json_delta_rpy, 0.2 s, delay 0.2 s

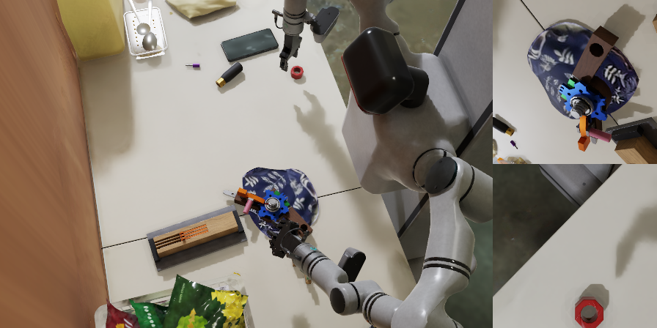R 110 -402 91, -1 0 -100, 68 73 0, 53. L 276 109 146, 26 -72 -64, 58 65 -49, 19. Camera 436 542 1385, -9 -44 -89, -98 21 0

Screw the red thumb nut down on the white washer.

{"right": {"position": {"x": -2.2, "y": -6.5, "z": -0.7}, "rotation": {"roll": 0.0, "pitch": 0.0, "yaw": -0.2}}, "left": {"grip": 0.29}}
